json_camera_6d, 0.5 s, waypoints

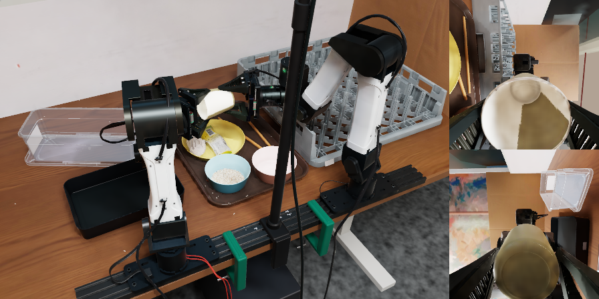R -3 -131 1114, -99 7 -7, 1 77 64, 65. L -48 -116 1095, 69 -46 56, -1 -78 -63, 74. Camera 811, 0 -76 -64
{"right": {"position": [-0.003, -0.131, 1.114], "rotation": [-0.100, -0.639, 0.763, 0.006, 0.766, 0.642], "gripper": 0.065}, "left": {"position": [-0.048, -0.116, 1.095], "rotation": [-0.721, -0.429, 0.544, -0.010, -0.779, -0.627], "gripper": 0.074}}

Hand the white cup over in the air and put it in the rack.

{"right": {"position": [0.010, -0.132, 1.117], "rotation": [-0.107, -0.627, 0.772, 0.016, 0.775, 0.632], "gripper": 0.061}, "left": {"position": [-0.055, -0.116, 1.088], "rotation": [-0.716, -0.438, 0.544, -0.008, -0.774, -0.633], "gripper": 0.094}}
